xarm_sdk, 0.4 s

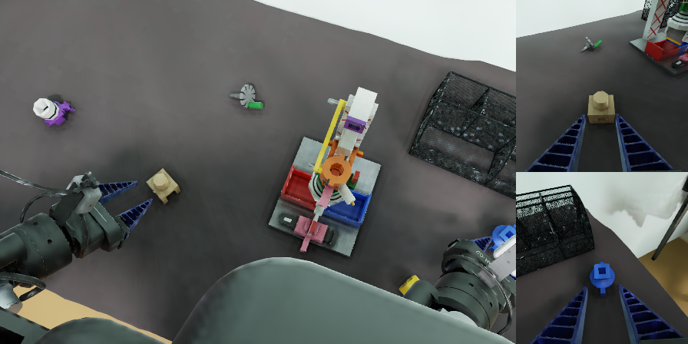R 397 -294 65, 78 -39 -49, -45 -89 1, 43. L 273 297 64, 81 -41 -43, -45 -89 0, 41. Camera 114 21 892, 30 12 -95, 36 -93 0
right.set_servo_cartesian([397.1, -294.0, 64.8, 179.1, -60.4, -26.0])
right.set_gripper_position(352)
left.set_servo_cartesian([272.6, 297.1, 63.6, 179.9, -64.8, -26.7])
left.set_gripper_position(337)

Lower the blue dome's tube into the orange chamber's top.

right.set_servo_cartesian([404.6, -297.0, 59.8, 179.5, -60.4, -26.5])
right.set_gripper_position(361)
left.set_servo_cartesian([272.7, 297.1, 63.6, 179.9, -64.8, -26.8])
left.set_gripper_position(332)
